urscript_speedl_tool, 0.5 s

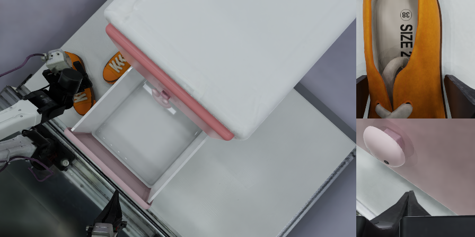R -185 683 -184, 8 17 98, 100 -1 -8, 0. L -384 835 206, -22 66 72, 96 1 29, 72. Camera 870, 0 100 6, 100 0 0

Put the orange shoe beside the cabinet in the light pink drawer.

speedl(in_tool([0.000, 0.000, 0.000, 0.00, 0.00, 0.00]), a=5) # right
rq_move(255) # right
speedl(in_tool([0.132, 0.048, -0.119, -0.24, 0.09, 0.12]), a=5) # left
rq_move(168) # left
